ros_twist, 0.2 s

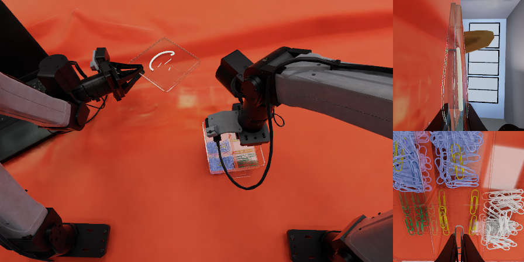R 250 -115 66, -3 -1 -100, 99 14 -4, 7. L 422 171 114, 55 -83 -10, 6 -8 100, 14. Camera 50 -4 565, 39 2 -92, 3 -100 -1

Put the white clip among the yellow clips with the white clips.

right_twist: {linear: {x: -0.003, y: 0.001, z: -0.003}, angular: {x: 0.00, y: 0.00, z: 0.00}}
right_gripper: {position: 0.004}
left_twist: {linear: {x: 0.000, y: 0.000, z: 0.000}, angular: {x: 0.00, y: 0.00, z: 0.00}}
left_gripper: {position: 0.008}
